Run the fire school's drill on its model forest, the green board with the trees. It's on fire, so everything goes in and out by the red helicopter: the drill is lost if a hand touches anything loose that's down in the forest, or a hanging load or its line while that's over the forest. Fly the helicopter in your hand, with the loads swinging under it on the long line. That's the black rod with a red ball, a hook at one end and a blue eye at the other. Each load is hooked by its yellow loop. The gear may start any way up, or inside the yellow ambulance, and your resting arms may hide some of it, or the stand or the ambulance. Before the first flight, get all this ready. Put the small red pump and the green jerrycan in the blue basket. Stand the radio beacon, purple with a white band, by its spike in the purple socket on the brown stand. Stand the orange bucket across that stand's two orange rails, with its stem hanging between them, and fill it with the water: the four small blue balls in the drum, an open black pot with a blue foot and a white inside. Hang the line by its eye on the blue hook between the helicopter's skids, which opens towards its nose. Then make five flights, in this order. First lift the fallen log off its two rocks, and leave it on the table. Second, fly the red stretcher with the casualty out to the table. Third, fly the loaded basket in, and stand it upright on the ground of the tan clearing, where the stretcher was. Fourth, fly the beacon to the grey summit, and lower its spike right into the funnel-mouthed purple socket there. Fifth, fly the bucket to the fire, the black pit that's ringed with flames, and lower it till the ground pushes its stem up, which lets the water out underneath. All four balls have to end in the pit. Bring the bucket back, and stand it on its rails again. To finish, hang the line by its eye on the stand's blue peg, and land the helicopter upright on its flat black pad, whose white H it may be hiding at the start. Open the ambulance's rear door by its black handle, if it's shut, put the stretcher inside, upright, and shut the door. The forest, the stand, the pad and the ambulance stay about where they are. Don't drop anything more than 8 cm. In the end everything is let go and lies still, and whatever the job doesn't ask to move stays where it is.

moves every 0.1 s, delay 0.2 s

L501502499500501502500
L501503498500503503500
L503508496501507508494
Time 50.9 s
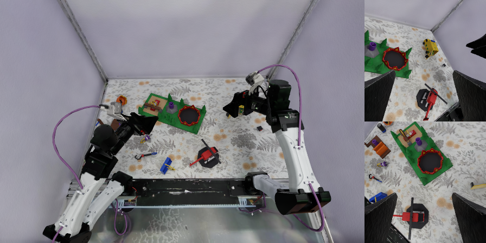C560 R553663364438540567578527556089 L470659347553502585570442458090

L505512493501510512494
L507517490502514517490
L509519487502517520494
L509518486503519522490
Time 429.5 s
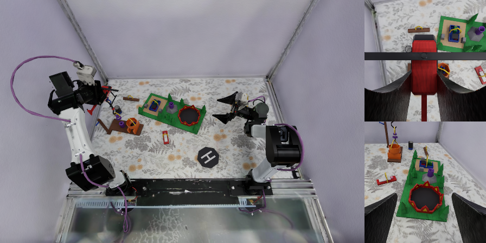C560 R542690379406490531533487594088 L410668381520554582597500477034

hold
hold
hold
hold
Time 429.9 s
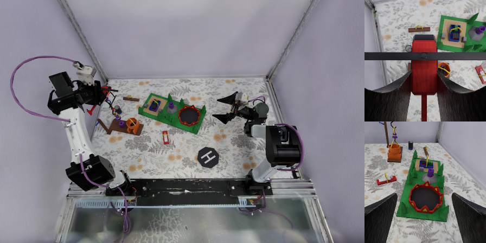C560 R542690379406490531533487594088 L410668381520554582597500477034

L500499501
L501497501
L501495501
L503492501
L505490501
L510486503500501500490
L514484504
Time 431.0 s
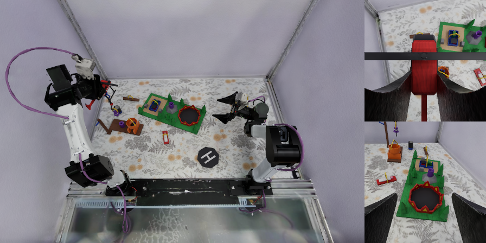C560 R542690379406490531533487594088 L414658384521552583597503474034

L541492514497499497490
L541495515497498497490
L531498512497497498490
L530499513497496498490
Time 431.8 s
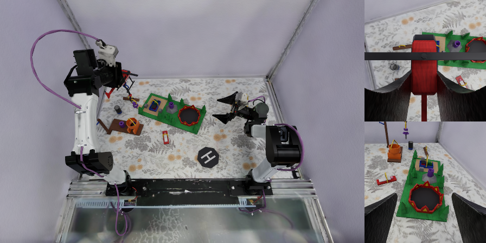C560 R542690379406490531533487594088 L438653392526554580595501468034

L532497518501497499490
L535497520502497499490
L536499520502497499490
L534499518503497499490
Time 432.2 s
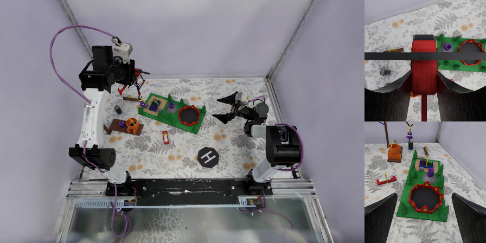C560 R542690379406490531533487594088 L449655396527556578594501466034

L536499520503497498490
L536500521504496498490
L532497521505496498490
L535500521505497498490
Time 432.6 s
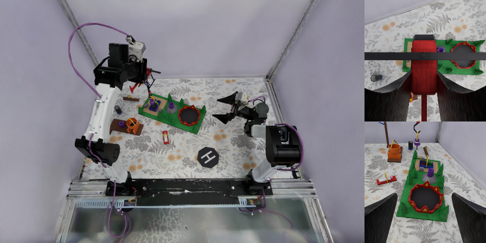C560 R542690379406490531533487594088 L461657401529558576594500465034

L535501521505497498490
L528498519506497498490
L528501518505497498490
L524501516505497497490
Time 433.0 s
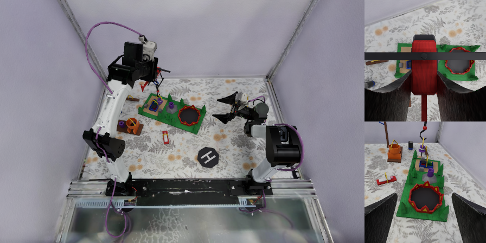C560 R542690379406490531533487594088 L471661405529559575593500463034

L522498515506497497490
L519499514506497497490
L518499512506497497490
L516501512505497498490
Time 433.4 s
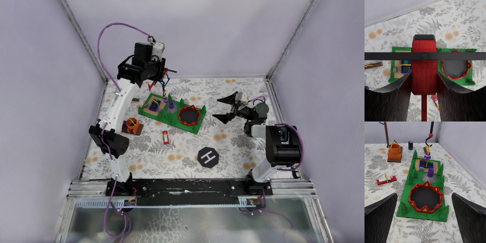C560 R542690379406490531533487594088 L477664408530559575593500463034

L512503510504497498490
L510506510503497499490
L509507508503497498490
L510509508502497499490
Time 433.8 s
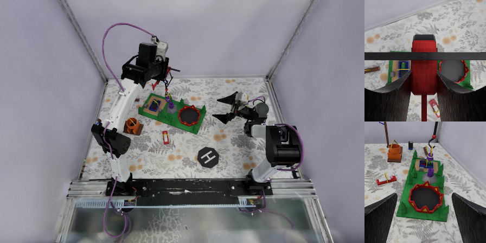C560 R542690379406490531533487594088 L480664409530556577593501463034

L509510506502497499490
L508509505502498499490
L507510505502498499490
L506508504502497499490
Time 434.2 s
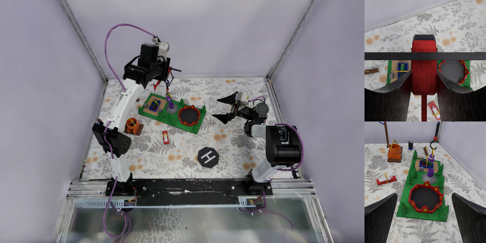C560 R542690379406490531533487594088 L481665410530556577593501463034

L505504504502497498490
L505501503503497498490
L505501503503498498490
L504501502502498499490
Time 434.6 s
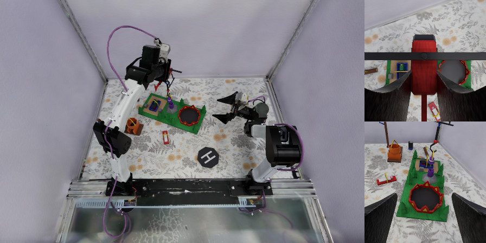C560 R542690379406490531533487594088 L481667411530556577593501464034

L504501501502498499490
L504500501502498499490
L504500501502498499490
L504500501502498499490
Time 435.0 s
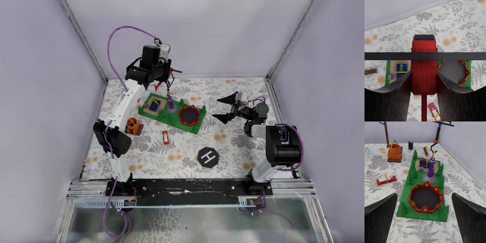C560 R542690379406490531533487594088 L482668411530556577593501464034

L504500501502498499490
L504500501502498499490
L503500501502498499490
L502499501
L500496500
L499494500
L499494500
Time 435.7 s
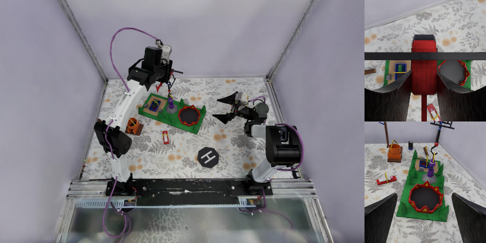C560 R542690379406490531533487594088 L483669412529556578594501465034

L499495499
L499495499
L499495499
L499495499
L499495499
L499495499
L499495499
L499495499
L499495499
L499495499
L499495499
L499495499
L499495498
L499495499
L499496499
L499496499
L499496499
L499497498
L499498498
L498499498
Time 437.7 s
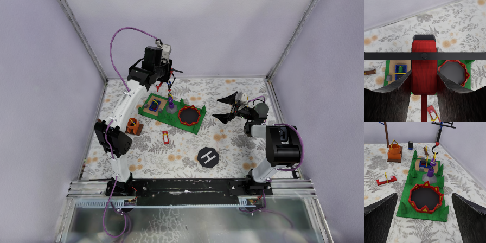C560 R542690379406490531533487594088 L483669412529555578594501465034

L498498498
L498498498
L498498498
L498499498503500498490
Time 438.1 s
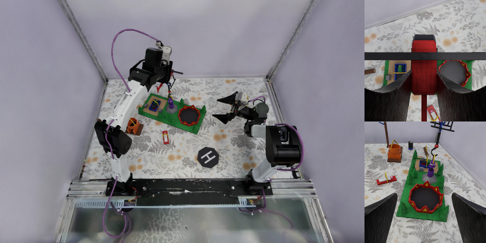C560 R542690379406490531533487594088 L483672412528557577594501465034

L498500498503500498490
L499501498503500498490
L500500499503500498490
L500496499503500498490
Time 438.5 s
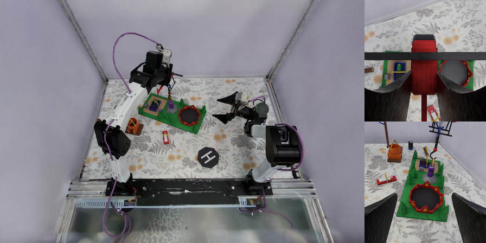C560 R542690379406490531533487594088 L482676412528557577594501466034

L500496499503500499490
L500496499503500499490
L499497498503500499490
L498498498
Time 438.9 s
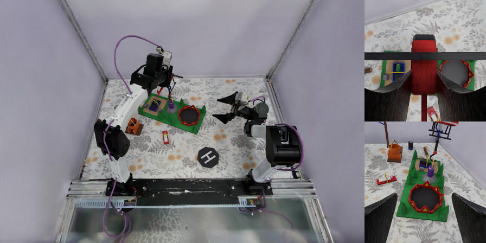C560 R542690379406490531533487594088 L482678412528556578594500466034

L498499498
L499497499
L499496499
L499494499
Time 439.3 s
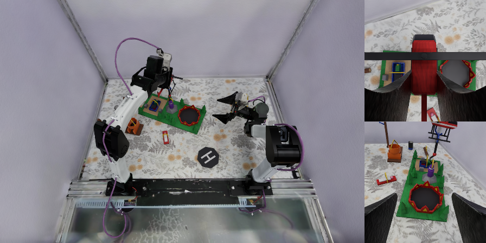C560 R542690379406490531533487594088 L482681412528556578594500466034

L499494499
L498494498
L498493497
L498493497
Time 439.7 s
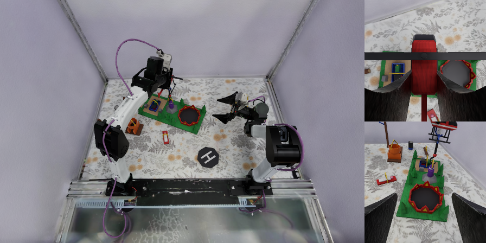C560 R542690379406490531533487594088 L482681412528556578594500466034

L498492497
L498492498
L498492497
L498492497
L498492497
L498492497
L498492497
L499493498
L499496498
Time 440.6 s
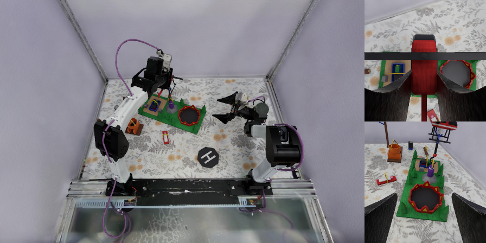C560 R542690379406490531533487594088 L482680412528555579594500466034

hold
L500503500
L500503500
L500503500
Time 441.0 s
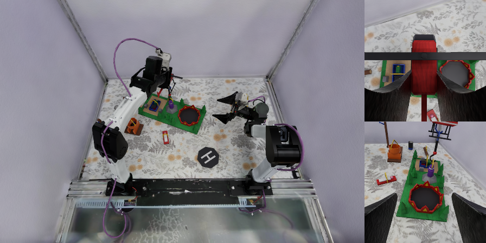C560 R542690379406490531533487594088 L482679412529554579594500466034

L499503500
L499503501
L500503500
L500503500
L500503500
L499503500
L500503500
L500503500
L500503500
L500503500
L500503500
L500504500
L499504501
L499504499
L499503498
L499504496
L498502494
L498500492
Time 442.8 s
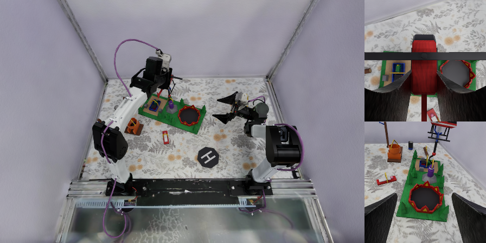C560 R542690379406490531533487594088 L482680411528555579594500466034

L498499491
L498498491
L499499492
L500500494
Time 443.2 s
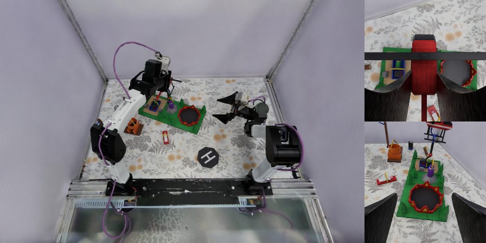C560 R542690379406490531533487594088 L480682408528556578594501466034

L501501495
L501501495
L501501495
L501500496
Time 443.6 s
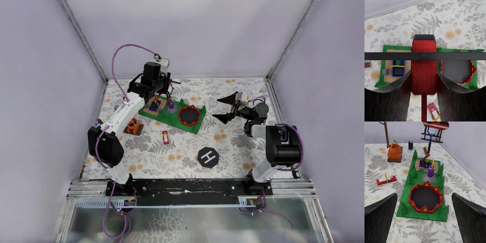C560 R542690379406490531533487594088 L480682405528555579594501466034

L501499498
hold
hold
hold
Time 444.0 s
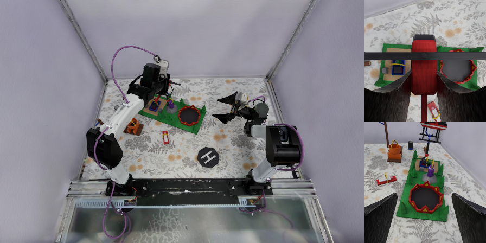C560 R542690379406490531533487594088 L479682404528555579594501466034

hold
hold
hold
hold
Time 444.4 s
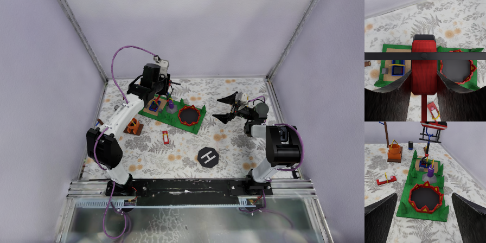C560 R542690379406490531533487594088 L480682404528554579594501466034

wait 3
L500500500
L500500499
L499498499
L498497498
L495493497500501500490
L492490495500502500490
L487485491500503500490
L482482487499505500490
L473479483498506501490
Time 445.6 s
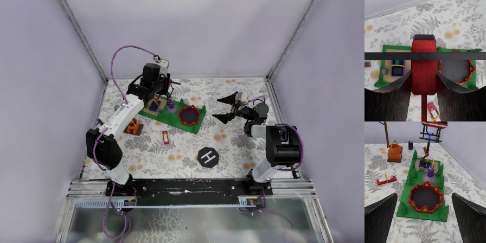C560 R542690379406490531533487594088 L480680404529553580594500466034

L467479480498507502490
L465479477498509502490
L465480474498511502490
L474486477497510502490
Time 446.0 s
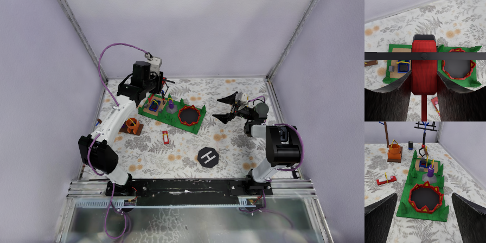C560 R542690379406490531533487594088 L470673400531552580593500464034

L474491476496511502490
L473494475496512502490
L473495477496511502490
L470494474497511502490
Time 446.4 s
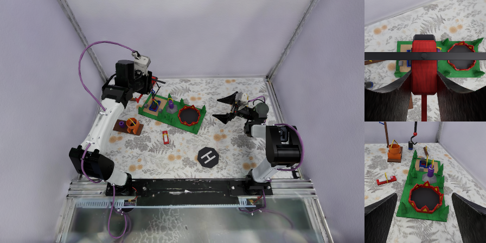C560 R542690379406490531533487594088 L461668394535552578591500459034

L471496471497513501490
L474499473497513501490
L471504472496513500490
L473508471496514500490
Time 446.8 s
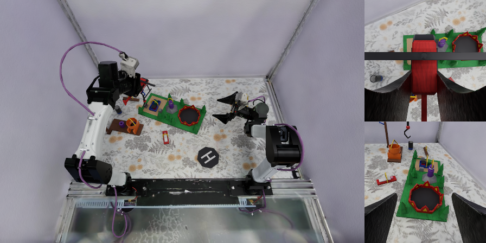C560 R542690379406490531533487594088 L448664388537551577589502455034

L476511472495514500490
L475515470495514499490
L476518469495516499490
L481518472495515498490
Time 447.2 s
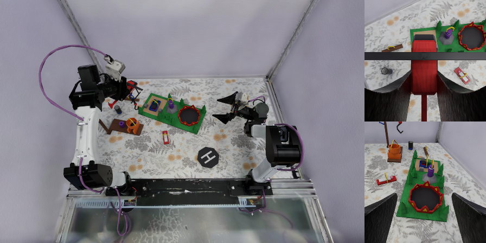C560 R542690379406490531533487594088 L437663382540552576587504451034

L481520472495515497490
L483522472495516496490
L490520477495513495490
L492524480494513495490
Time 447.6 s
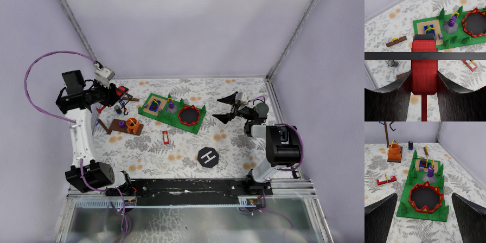C560 R542690379406490531533487594088 L426666376543553573583507445034

L496526484494513494490
L499524486494511493490
L498525488494509492490
L503524490495509491490
